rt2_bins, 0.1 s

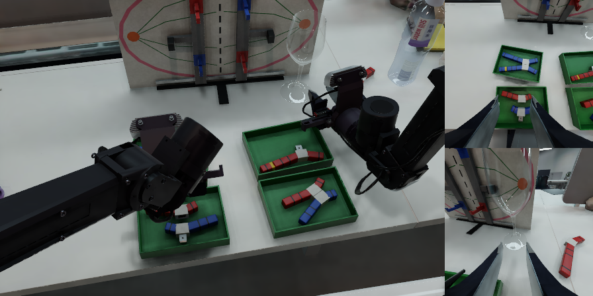R 454 -183 72, 96 24 -16, 24 -97 -2, 36. L 256 146 120, 63 3 -78, 4 -100 -1, 50. Camera -148 109 715, 60 -8 -79, -14 -99 0

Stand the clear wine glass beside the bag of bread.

0 130 128 125 128 129 128 150 128 128 128 128 128 128 109
